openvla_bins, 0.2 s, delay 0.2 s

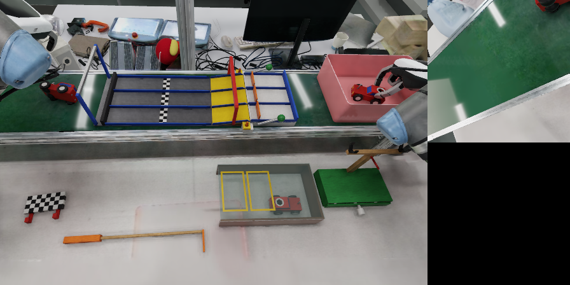R 579 -186 819, -47 27 84, 33 -83 45, 37, tips -20 112 195, -18 164 196, -17 126 121, -38 126 106, -58 118 91. L -486 -239 641, -26 47 84, 22 -82 53, 72, tips 5 93 199, 0 178 200, 8 123 121, 30 123 107, 51 116 93. Camera 823, 5 -52 -85

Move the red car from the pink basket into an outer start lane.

128 123 119 128 128 128 0 128 128 128 128 128 128 128 128 128 128 128 128 128 128 128 128 128 128 128 128 128 187 128 128 128 128 128 128 128 128 128 128 128 128 128 128 128
